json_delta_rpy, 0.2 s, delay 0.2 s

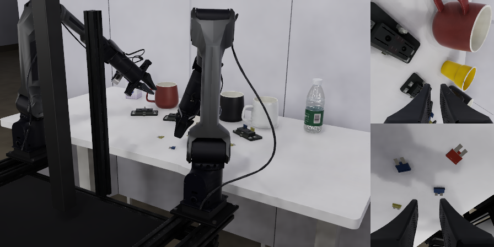R 217 -79 51, -11 35 -93, -90 -42 -5, 26. L 409 174 100, 64 -32 -70, 70 -12 70, 12. Camera -826 -796 500, 79 53 -32, 56 -83 0

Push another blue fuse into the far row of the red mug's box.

{"right": {"position": {"x": -0.3, "y": -0.3, "z": -7.4}, "rotation": {"roll": 0.4, "pitch": 0.2, "yaw": 0.0}, "grip": 0.28}, "left": {"position": {"x": 1.7, "y": 18.8, "z": -3.5}, "rotation": {"roll": -10.4, "pitch": 11.8, "yaw": 9.2}, "grip": 0.05}}
